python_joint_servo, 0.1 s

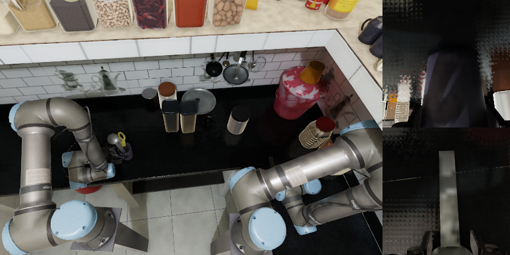R joints 16 -30 140 -205 -64 -77, 337 -581 40, 45 4 -89, 7 -100 0, 49. L joints 106 -13 122 -221 -150 -116, 441 338 70, 43 -76 -48, 87 50 0, 73. Camera -103 -50 1199, 55 0 -84, 4 -100 3
right.servo_j([0.285, -0.520, 2.440, -3.573, -1.125, -1.351])
right.gripper.move(0.049)
left.servo_j([1.858, -0.234, 2.131, -3.858, -2.615, -2.025])
left.gripper.move(0.073)

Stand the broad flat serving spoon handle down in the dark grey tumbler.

right.servo_j([0.324, -0.439, 2.383, -3.615, -1.130, -1.309])
left.gripper.move(0.034)
